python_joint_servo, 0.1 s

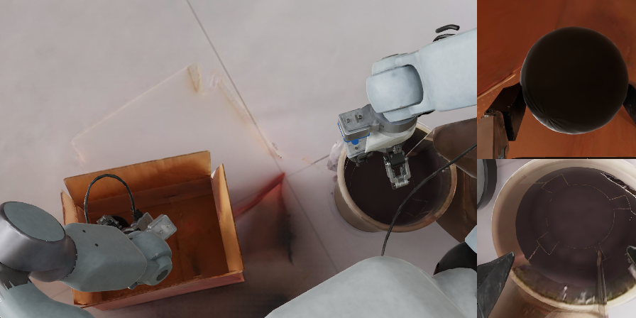R joints 73 45 -146 123 62 -34 -30, 233 -323 316, -22 -6 -97, 95 -23 -20, 100. L joints -18 -74 128 -93 -92 27 -41, 416 237 79, 43 24 -87, -87 -17 -47, 72. Camera 121 63 1446, 22 -12 -97, -47 -88 0
right.servo_j([1.269, 0.779, -2.550, 2.142, 1.078, -0.599, -0.528])
right.gripper.move(0.100)
left.servo_j([-0.317, -1.299, 2.239, -1.618, -1.612, 0.471, -0.719])
left.gripper.move(0.072)

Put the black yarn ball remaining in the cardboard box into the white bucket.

right.servo_j([1.236, 0.854, -2.506, 2.092, 1.161, -0.555, -0.571])
right.gripper.move(0.101)
left.servo_j([-0.380, -1.263, 2.217, -1.734, -1.633, 0.456, -0.766])
left.gripper.move(0.033)
